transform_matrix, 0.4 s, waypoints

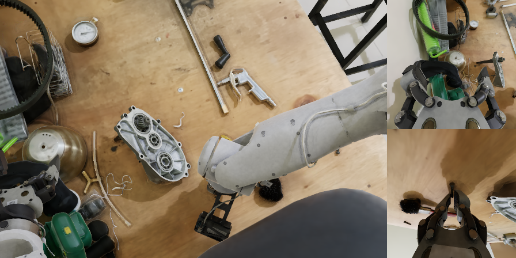R 293 -92 11, 0 0 -100, 74 67 0, 6. L 457 242 216, 81 -12 -57, -16 -99 -1, 121. Camera 194 28 1017, 23 -11 -97, -44 -90 0
right matrix: -0.669 0.743 -0.003 0.293 0.743 0.669 0.001 -0.092 0.003 -0.002 -1.000 0.011; gripper: 0.006
left matrix: 0.561 -0.155 0.813 0.457 -0.093 -0.988 -0.124 0.242 0.823 -0.006 -0.568 0.216; gripper: 0.121

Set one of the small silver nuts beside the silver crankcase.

right matrix: -0.671 0.741 -0.005 0.294 0.741 0.671 -0.001 -0.093 0.003 -0.005 -1.000 0.011; gripper: 0.016
